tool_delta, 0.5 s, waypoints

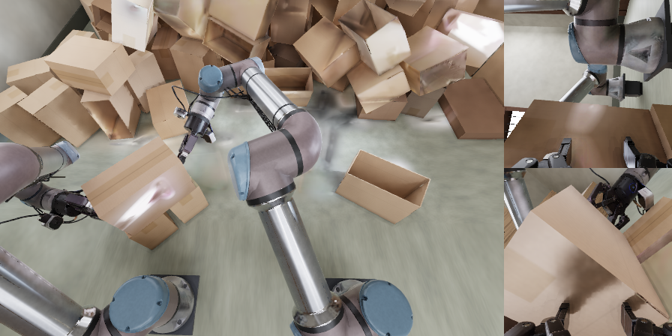R -280 690 444, -39 33 -86, -45 75 49, 58. L -491 695 260, 96 -9 -25, 7 99 -8, 59. Camera 960, -3 86 51, 100 4 0

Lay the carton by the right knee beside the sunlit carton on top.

R490494478500500500501 L534468472490500495499
